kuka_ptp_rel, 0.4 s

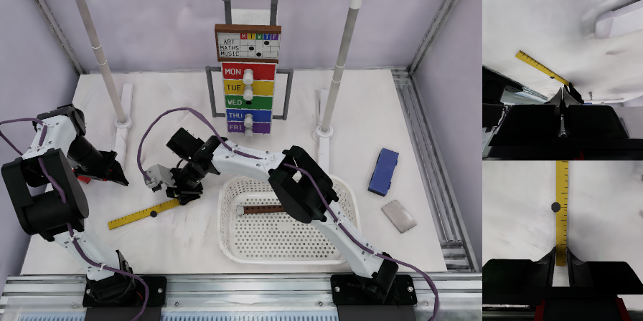R joints 56 140 113 -36 -32 -48, 253 188 18, -23 61 -76, 93 37 1, 21. L joints 19 100 73 -68 10 -54, 270 338 90, -5 -19 -98, 96 -27 0, 0. Camera -175 0 944, 51 2 -86, 0 -100 -2

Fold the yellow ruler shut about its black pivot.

R: PTP_REL {A1 0.90, A2 -4.84, A3 -2.62, A4 0.10, A5 2.33, A6 5.40}
R: GRIP(0.0)
